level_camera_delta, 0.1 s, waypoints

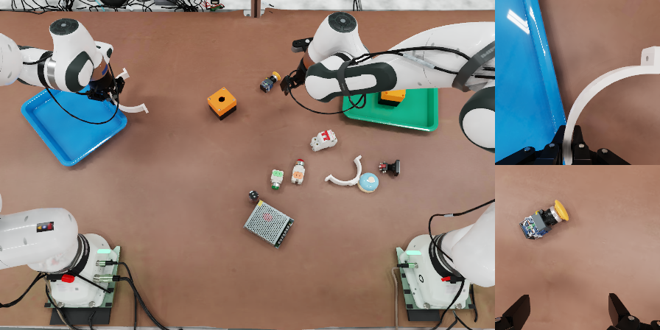R 165 938 636, -13 98 13, 94 8 32, 89. L -478 970 619, -3 100 1, 87 1 50, 11. Camera 1037, -1 93 36, 100 1 0

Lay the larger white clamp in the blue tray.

R409504499505492500499 L414493500498516498489
